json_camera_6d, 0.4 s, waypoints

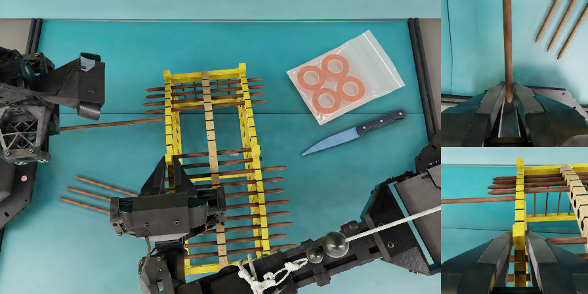R -76 23 521, -11 -81 58, 99 -9 6, 9. L -263 -31 559, -1 30 95, 10 95 -30, 4. Camera 694, -1 -29 -96
{"right": {"position": [-0.076, 0.023, 0.521], "rotation": [0.002, -0.579, -0.815, 0.994, -0.088, 0.065], "gripper": 0.009}, "left": {"position": [-0.263, -0.031, 0.559], "rotation": [0.995, -0.093, 0.039, 0.101, 0.948, -0.301], "gripper": 0.004}}

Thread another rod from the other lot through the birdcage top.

{"right": {"position": [-0.074, 0.027, 0.534], "rotation": [-0.020, -0.586, -0.810, 0.995, -0.090, 0.041], "gripper": 0.000}, "left": {"position": [-0.249, -0.033, 0.559], "rotation": [0.995, -0.093, 0.038, 0.100, 0.949, -0.299], "gripper": 0.000}}
